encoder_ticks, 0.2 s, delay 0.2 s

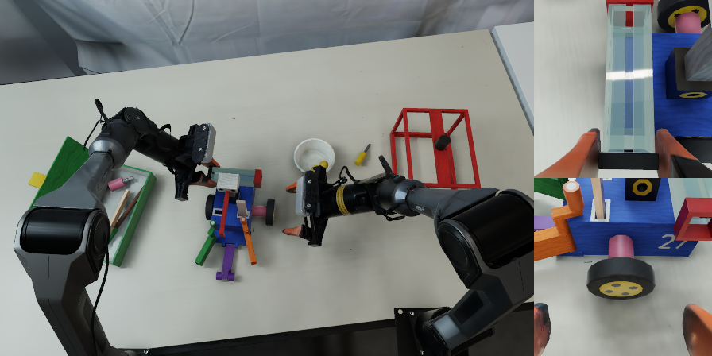R joints 18 105 -38 -85 -41 37, 269 -57 62, 17 73 -66, 97 -23 0, 79. L joints -2 123 -84 -41 66 114, 367 100 73, -13 -55 -82, -97 23 0, 31. Camera 9 -5 867, 39 -1 -92, -12 -99 -4
2258,3242,1620,1083,1586,2468,79,2020,3446,1089,1585,2797,3345,31

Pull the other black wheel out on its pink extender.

2315,3314,1588,1189,1603,2400,80,2020,3446,1089,1585,2797,3345,0
